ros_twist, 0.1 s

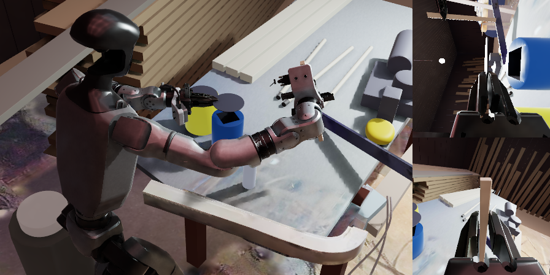R 399 -271 303, 76 65 -2, 62 -72 31, 11. L 313 -46 163, 67 -74 -1, -1 0 -100, 2. Camera -428 -830 957, 51 56 -65, 74 -67 0

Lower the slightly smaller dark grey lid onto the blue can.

right_twist: {linear: {x: 0.000, y: 0.000, z: 0.000}, angular: {x: 0.00, y: 0.00, z: 0.00}}
right_gripper: {position: 0.000}
left_twist: {linear: {x: -0.010, y: -0.005, z: -0.026}, angular: {x: 0.01, y: 0.02, z: 0.10}}
left_gripper: {position: 0.000}
